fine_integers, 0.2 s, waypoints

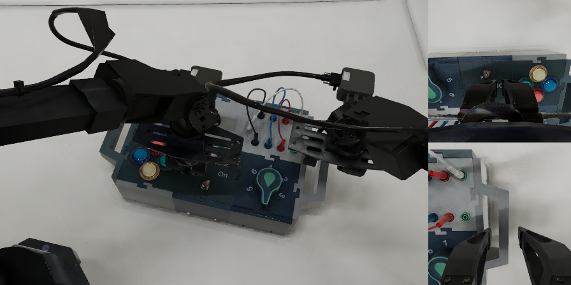R 302 -113 113, 20 -2 -98, -5 -100 1, 33. L 238 105 132, -1 1 -100, 6 100 1, 6. Camera -18 16 741, 45 9 -89, 20 -98 0
30229,-11281,11261,31118,-822,3171,3304,23818,10503,13175,-974,-31310,-177,588

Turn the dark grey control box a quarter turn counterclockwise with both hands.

30223,-11265,11276,31127,-834,3170,3158,25977,13854,13919,-845,-31394,-84,1197
